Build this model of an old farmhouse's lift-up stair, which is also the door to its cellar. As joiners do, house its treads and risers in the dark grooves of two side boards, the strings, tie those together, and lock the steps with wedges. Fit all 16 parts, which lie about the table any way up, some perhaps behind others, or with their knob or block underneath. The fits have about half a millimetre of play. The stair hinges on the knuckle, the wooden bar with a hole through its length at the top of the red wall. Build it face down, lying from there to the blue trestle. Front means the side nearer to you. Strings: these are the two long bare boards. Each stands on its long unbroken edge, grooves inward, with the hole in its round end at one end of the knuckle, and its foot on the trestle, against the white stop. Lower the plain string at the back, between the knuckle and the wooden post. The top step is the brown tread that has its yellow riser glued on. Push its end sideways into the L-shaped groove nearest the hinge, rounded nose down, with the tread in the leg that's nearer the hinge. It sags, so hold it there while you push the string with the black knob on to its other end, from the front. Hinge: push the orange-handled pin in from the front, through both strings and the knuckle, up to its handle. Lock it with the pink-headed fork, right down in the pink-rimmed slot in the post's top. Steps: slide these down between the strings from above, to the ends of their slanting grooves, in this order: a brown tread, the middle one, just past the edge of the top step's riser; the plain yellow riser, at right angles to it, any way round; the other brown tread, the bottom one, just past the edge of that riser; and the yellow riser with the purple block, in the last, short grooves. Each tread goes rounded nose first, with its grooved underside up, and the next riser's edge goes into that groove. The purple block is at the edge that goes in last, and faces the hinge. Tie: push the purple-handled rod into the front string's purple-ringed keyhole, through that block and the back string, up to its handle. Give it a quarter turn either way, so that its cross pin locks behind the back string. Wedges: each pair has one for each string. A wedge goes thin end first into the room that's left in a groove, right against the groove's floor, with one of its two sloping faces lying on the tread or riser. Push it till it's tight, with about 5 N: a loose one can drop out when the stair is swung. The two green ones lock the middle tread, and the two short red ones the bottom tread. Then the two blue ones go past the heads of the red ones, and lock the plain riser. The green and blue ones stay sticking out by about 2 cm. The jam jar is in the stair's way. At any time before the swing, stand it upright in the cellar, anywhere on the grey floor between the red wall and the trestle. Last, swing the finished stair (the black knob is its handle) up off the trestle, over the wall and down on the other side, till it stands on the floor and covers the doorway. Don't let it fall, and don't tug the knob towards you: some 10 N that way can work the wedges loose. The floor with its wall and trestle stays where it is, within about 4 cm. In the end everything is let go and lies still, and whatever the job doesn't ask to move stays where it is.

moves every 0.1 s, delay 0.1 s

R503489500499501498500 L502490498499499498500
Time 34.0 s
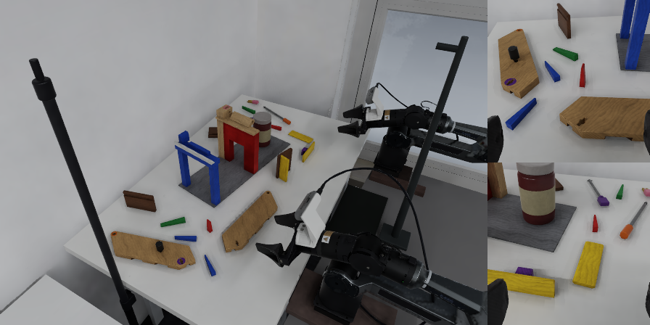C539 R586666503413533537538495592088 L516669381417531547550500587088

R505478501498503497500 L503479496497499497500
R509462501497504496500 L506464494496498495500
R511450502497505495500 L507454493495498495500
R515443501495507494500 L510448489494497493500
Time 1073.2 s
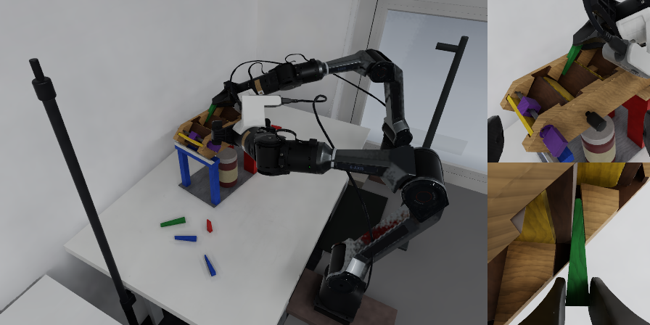C539 R480634479411544515456429446014 L495622423466529589594514531088

R500499502
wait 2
R499501500
R498503498
R496505497
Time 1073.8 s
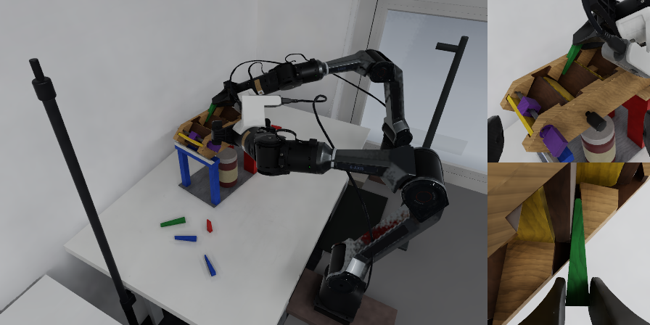C539 R479634479411544515456429446014 L495622423466529589594514531088

R496506496
R497504498
R499502499
hold
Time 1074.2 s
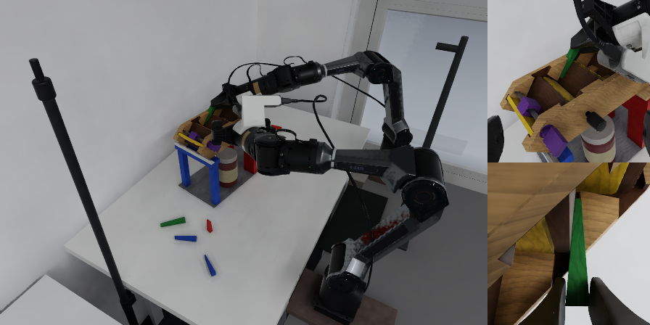C539 R479635478411544516455429446014 L495622423466529589594514531088

hold
R499501500500500500514
R499501500500500500507
hold
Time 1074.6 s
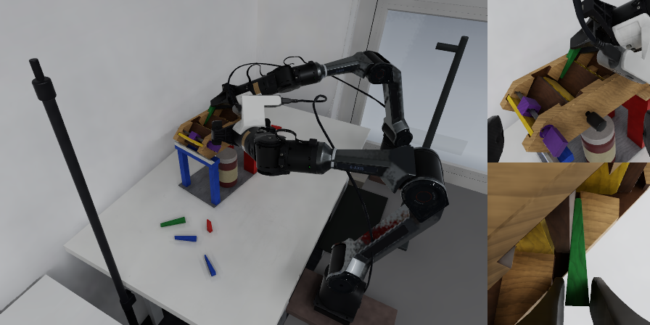C539 R478635477411543515456428446022 L495622423466529589594514531088

R500502500
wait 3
R504499500
R507498500
R510497499
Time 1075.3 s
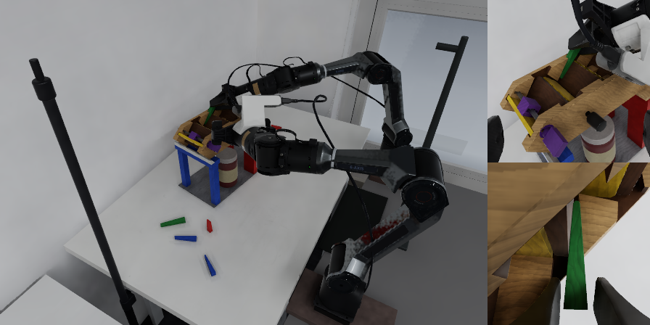C539 R478635477411543515456429446020 L495622423466529589594514531088

R512495499
R513493499
R513491499
R513492499
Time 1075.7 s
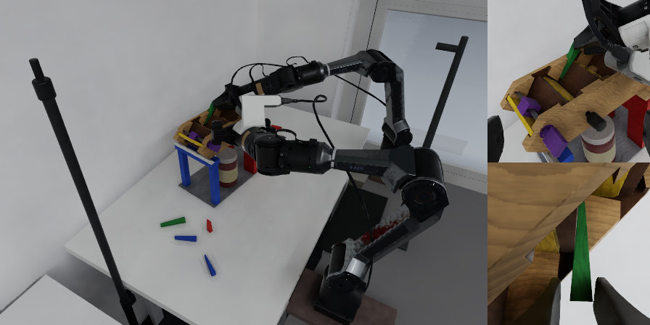C539 R481635477412544516455429446020 L495622423466529589594514531088

R512493499
R512494499
R512495499
R510496500
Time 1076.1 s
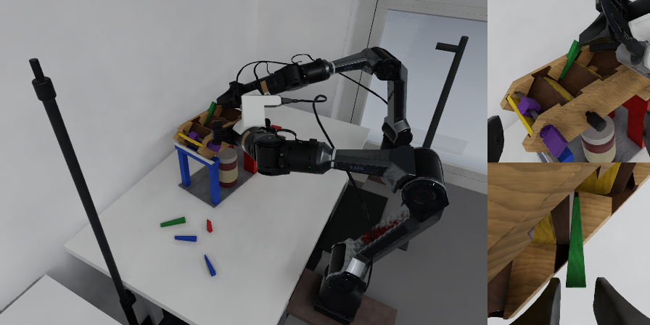C539 R484632476411543515456428446020 L495622423466529589594514531088

R507498501
R504499502
R504500502
R504500502
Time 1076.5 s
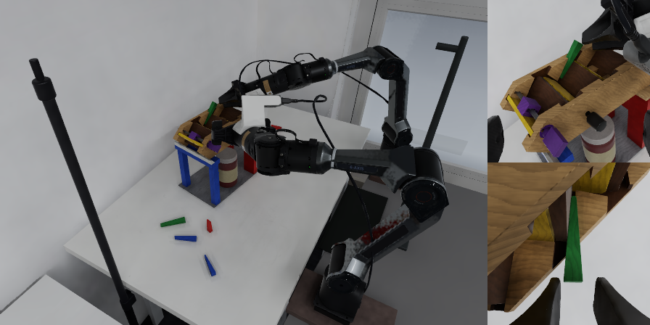C539 R485632476411543515456428446020 L495622423466529589594514531088

R503500502
R503500502
R503500502
R503500502
R503500502
R503500502
R503500501
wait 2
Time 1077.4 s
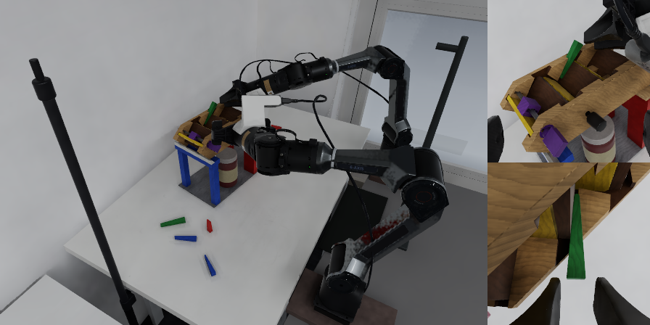C539 R486632476411543516456429446020 L495622423466529589594514531088

hold
hold
R499496502495502500481
R498492504491504501481
R497486505485507503493
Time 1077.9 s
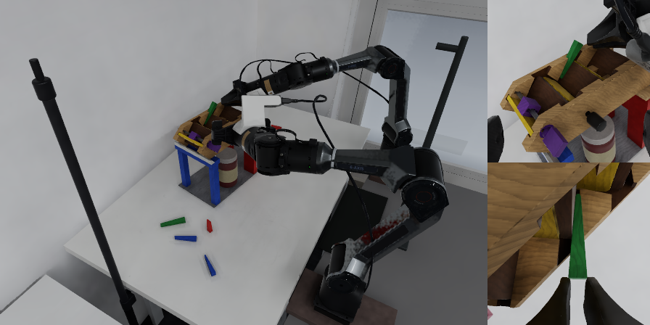C539 R486632476412544516455428448004 L495622423466529589594514531088

R496481507481508504500
R496479509478509505500
R496479510476509505500
R496478509475509505500
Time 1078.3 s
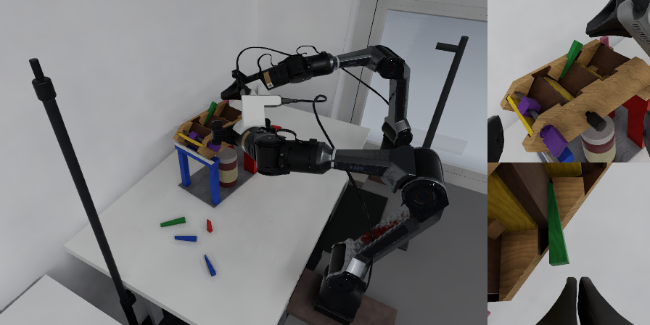C539 R485626477411544515454417468000 L495622423466529589594514531088

R496477508475508505500
R496476506475507506500
R495476505475507506500
R496475504474506506500
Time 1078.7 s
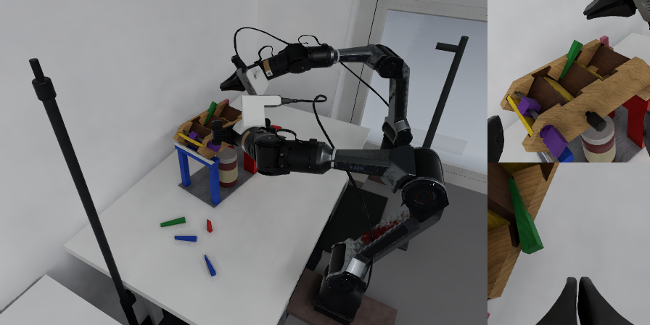C539 R485620479411544513455411494000 L495622423466529589594514531088

R496474503473506506500
R496475501473505506500
R495474500473504507500
R495474499473503507500
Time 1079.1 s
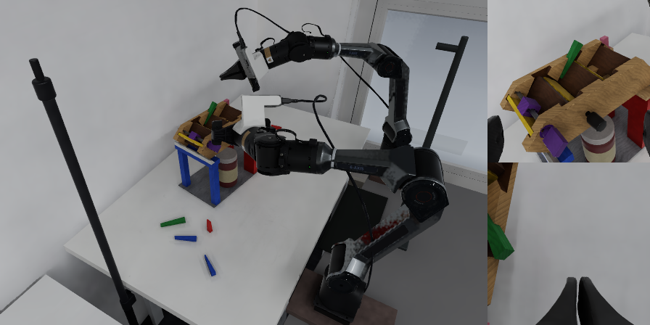C539 R485613479410543509459411517000 L495622423466529589594514531088

R495473498473503507500
R496472497473502507500
R496473497472502507500
R496476497472501506500
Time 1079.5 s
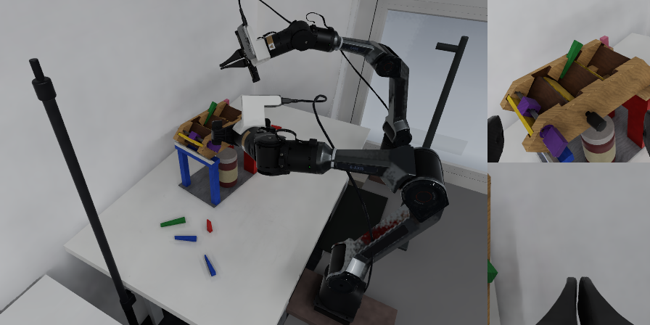C539 R486604478408540501465417544000 L495622423466529589594514531088

R496478496471501506500
R495482496471501504500
R494485496471501503500
R493489497471502502500
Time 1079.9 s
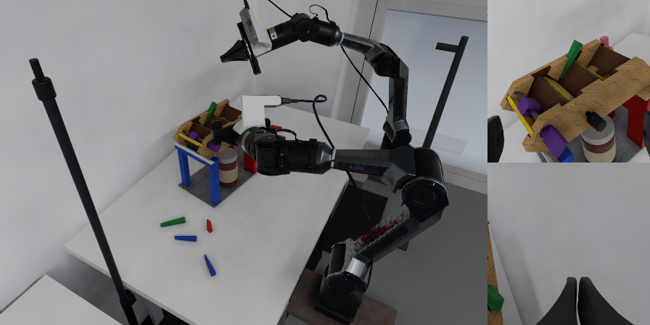C539 R486599477408538494467430563000 L495622423466529589594514531088

R493493497471502501500
R492498498471502499500
R491502498471502498500
R491505499471503497500
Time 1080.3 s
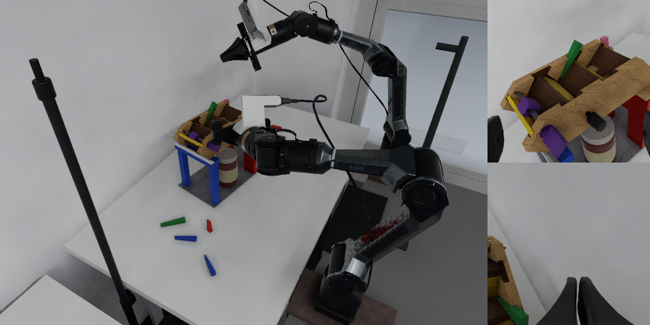C539 R486599476409540486467452581000 L495622423466529589594514531088

R490507499471504497500
R490509500471504496500
R490512500471504495500
R490515501471505493500
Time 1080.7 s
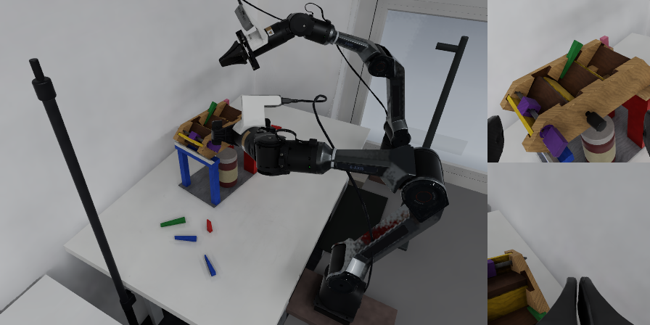C539 R485602475411542480469477592000 L495622423466529589594514531088

R490518501472505492500
R491519501472505492500
R491518501472506492500
R492518501472506492500
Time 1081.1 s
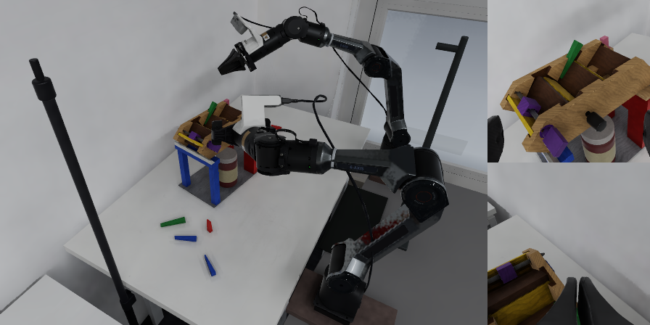C539 R484609475415546475474503596000 L495622423466529589594514531088

R492517501472506492500
R493511501479504495500
R493510501480504495500
R493508500481504495500
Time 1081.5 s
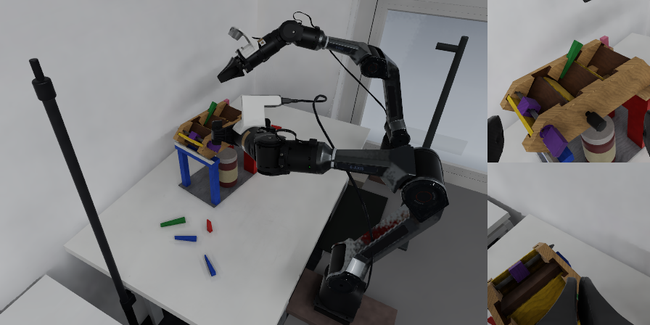C539 R484614476418549472480522596000 L495622423466529589594514531088

R494508500481505495500
R494506500484504497500
R494504500485503498500
R494504500484503497500
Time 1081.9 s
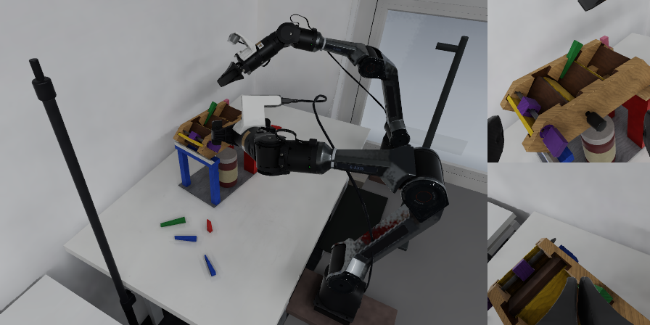C539 R484617476420551469486535593000 L495622423466529589594514531088

R494506500483504496500
R495506500482504496500
R495503500486503498500
R495500500489502500500
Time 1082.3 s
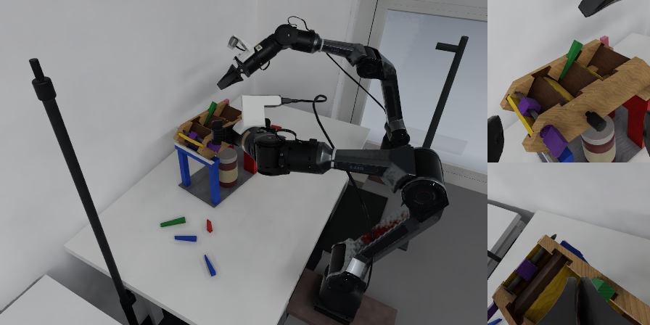C539 R484619476421552467491544590000 L495622423466529589594514531088

R495498499491501501500
R495498499492501501500
R495497499493501501500
R495497500493501501500
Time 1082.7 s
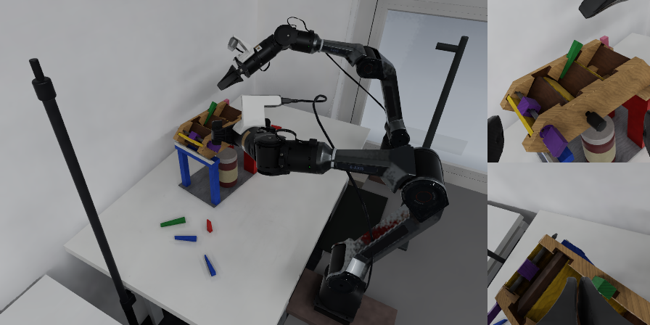C539 R484620476421552466492546588000 L495622423466529589594514531088

R495497499493501502500
R495496500493501502500
R495496500494501502500
R495495500494501502500
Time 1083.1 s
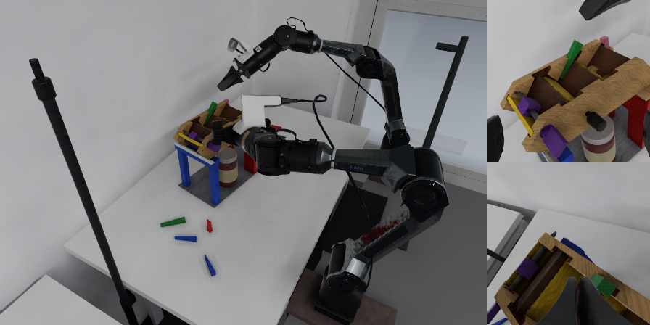C539 R484620476422552466493546588000 L495622423466529589594514531088

R495495500494501502500
R495495500494501502500
R495495499494501502500
R495495500494501502500
R495495500494501503500
R495495500494501503500
R495495500494501502500
R495493500494501503500
R495492500494501503500
R494493500494501503500
R494492500494501503500
R495492500494501503500
R495493500494501503500
R495493500494501503500
R495493500494501503500
R495493500494501503500
R495493500494501503500
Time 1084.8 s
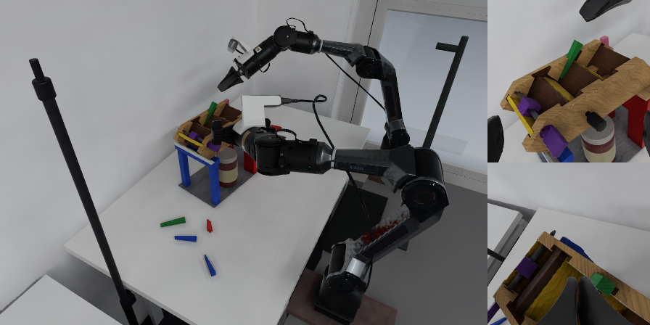C539 R484621476422552466493547588000 L495622423466529589594514531088

R495494500494501503500
R496495500496501502500
R497498500
R498500500
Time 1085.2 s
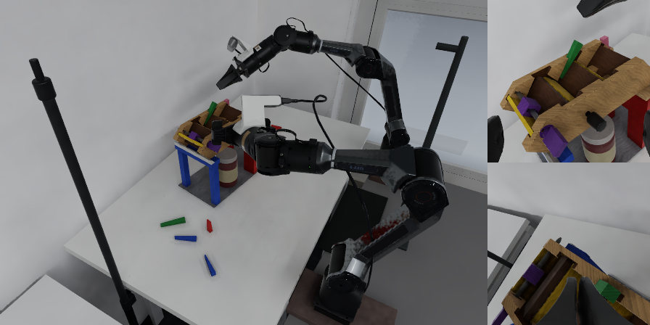C539 R483619476421549464492550586000 L495622423466529589594514531088

R498499500
R498498499
R498498500
R499498500
R499503500492502497500
R499508500485504494500
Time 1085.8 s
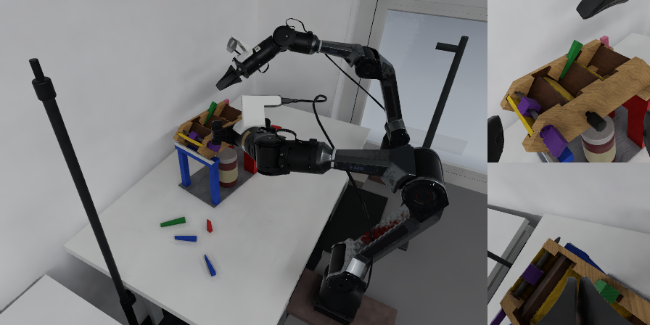C539 R483620476421550464493551586000 L495622423466529589594514531088

R499513501480506490500
R499517500477506488500
R500519499477505487500
R502518498478504487500
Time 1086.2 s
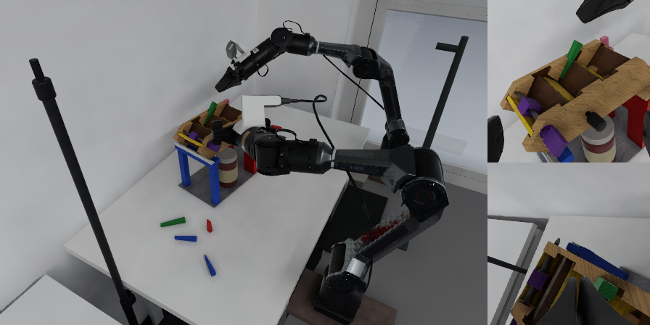C539 R482622478422549461503565576000 L495622423466529589594514531088

R503513497483503490500
R503511496485502491500
R503510496485502491500
R503511496485502491500
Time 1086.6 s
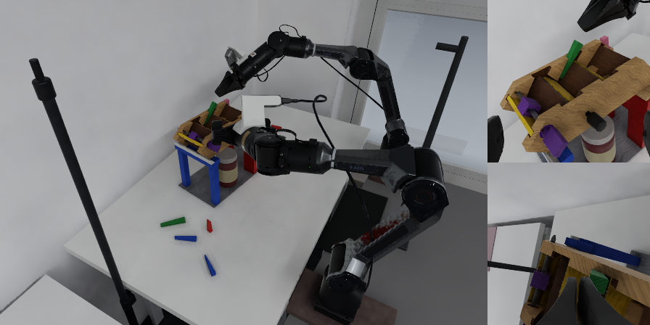C539 R481626478424549457515577562000 L495622423466529589594514531088

R504511496484502491500
R504511496484502491500
R504508495488501493500
R504506494492499495500
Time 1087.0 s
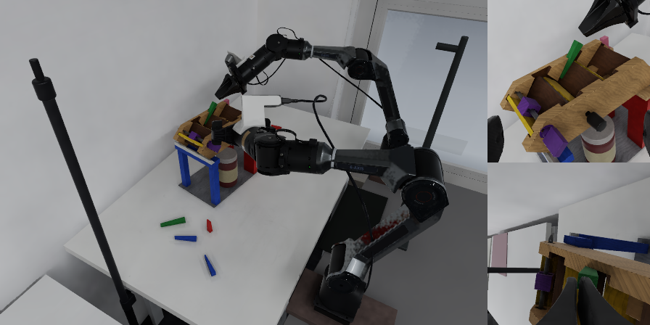C539 R481628479425548455523583551000 L495622423466529589594514531088

R505504493495498496500
R504503494496498497500
R505503494497498497500
R505503494497497497500
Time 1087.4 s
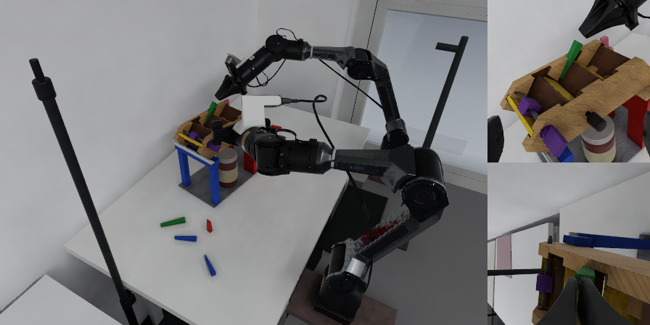C539 R481629479425548454525584548000 L495622423466529589594514531088

R504502494497497497500
R504502494497497498500
R504501494497498498500
R504500494498498498500
